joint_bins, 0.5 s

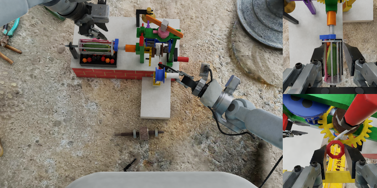R joints -33 48 -56 65 119 3 -55, 458 -56 227, 53 85 4, 28 -13 -95, 27. L joints -39 -53 100 -80 -53 13 47, 527 118 323, 0 -40 -92, -100 5 -2, 27. Camera 104 12 1201, 26 0 -97, -1 -100 0

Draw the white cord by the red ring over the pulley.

134 126 126 127 123 117 123 0 128 128 128 128 128 128 128 70
